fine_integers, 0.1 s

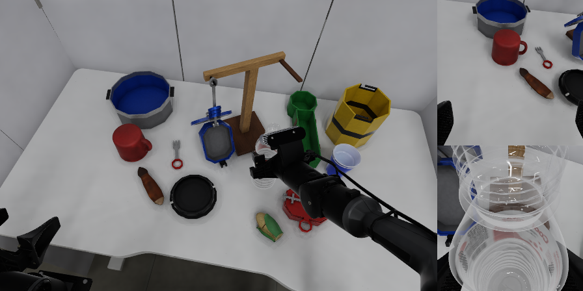R 374 -105 146, 69 38 -61, 48 -88 0, 64. L 101 294 257, 84 -8 -54, -1 -99 14, 100. Camera 20 -46 716, 52 9 -85, 17 -98 0
37400,-10496,14603,-25551,-6508,-12560,6424,10134,29449,25706,26468,858,14411,9980

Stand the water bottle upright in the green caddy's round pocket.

39681,-12968,19758,-25687,-5572,-13253,2390,10135,29446,25709,26466,857,14412,9980
